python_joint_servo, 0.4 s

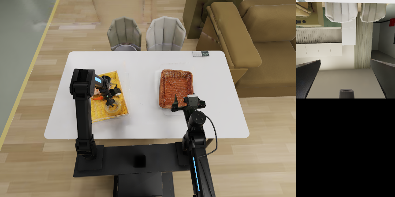R joints -2 0 0 -2 -5 0, 246 -246 329, 99 6 -10, -6 100 2, 94. L joints -6 134 74 -25 1 56, 374 222 41, 0 0 -100, 88 48 0, 44. Camera -145 -32 1052, 47 -2 -88, -5 -100 0
right.servo_j([-0.034, -0.001, 0.007, -0.040, -0.079, -0.003])
right.gripper.move(0.094)
left.servo_j([-0.098, 2.345, 1.290, -0.444, 0.019, 0.978])
left.gripper.move(0.044)

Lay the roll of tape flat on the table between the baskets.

left.servo_j([-0.100, 2.365, 1.293, -0.423, 0.021, 0.972])
left.gripper.move(0.043)
